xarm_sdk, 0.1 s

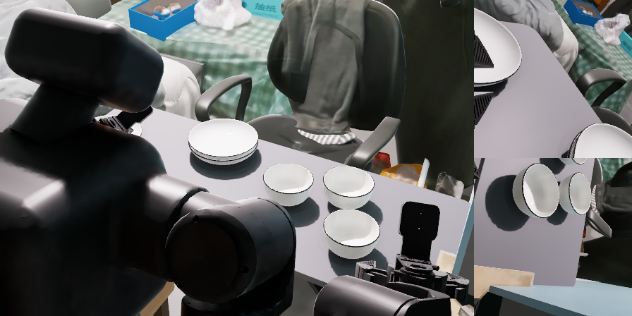R 371 -356 165, 78 19 -60, 25 -97 3, 108. L 579 375 79, 76 36 -55, -10 -76 -64, 25. Camera -361 -437 883, 71 39 -58, 48 -88 0
right.set_servo_cartesian([370.9, -355.6, 165.3, 177.4, -53.2, 16.7])
right.set_gripper_position(850)
left.set_servo_cartesian([578.6, 374.8, 78.9, -130.5, -32.9, -39.6])
left.set_gripper_position(196)

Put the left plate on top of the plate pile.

left.set_servo_cartesian([582.8, 379.9, 71.9, -130.6, -33.1, -39.7])
left.set_gripper_position(205)
